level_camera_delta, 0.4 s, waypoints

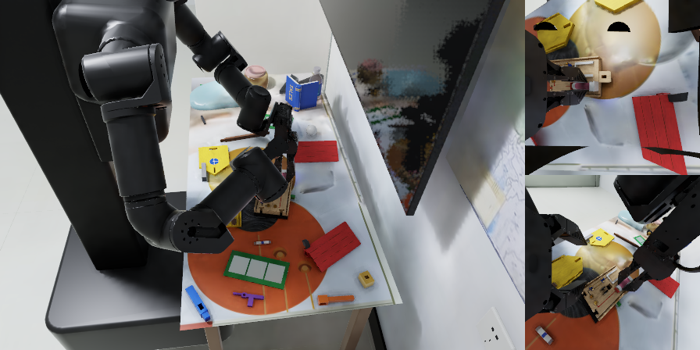R -52 917 879, -13 79 60, 65 53 -55, 89. L 71 989 956, -2 98 -18, 99 -1 -15, 18. Camera 1032, 0 71 70, 100 0 0

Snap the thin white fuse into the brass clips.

R506505452486528487446 L499503502500500500482
